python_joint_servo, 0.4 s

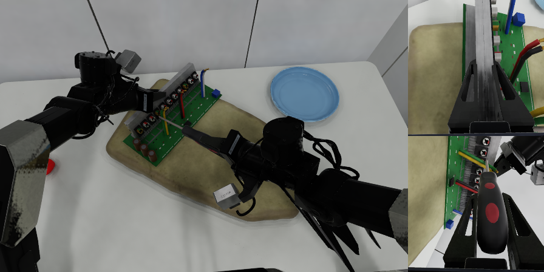R joints 40 97 -49 -26 12 -105, 310 -21 157, 55 75 -37, 8 39 92, 26. L joints -18 123 -90 3 -31 -3, 485 85 106, 49 -70 -52, -63 -70 35, 16. Camera 62 6 646, 48 -4 -88, -7 -100 0
right.servo_j([0.703, 1.691, -0.859, -0.452, 0.206, -1.829])
right.gripper.move(0.026)
left.servo_j([-0.320, 2.153, -1.579, 0.047, -0.542, -0.052])
left.gripper.move(0.016)

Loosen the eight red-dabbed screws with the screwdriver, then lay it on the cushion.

right.servo_j([0.694, 1.688, -0.835, -0.475, 0.212, -1.674])
right.gripper.move(0.000)
left.servo_j([-0.326, 2.160, -1.606, 0.095, -0.550, -0.042])
left.gripper.move(0.000)
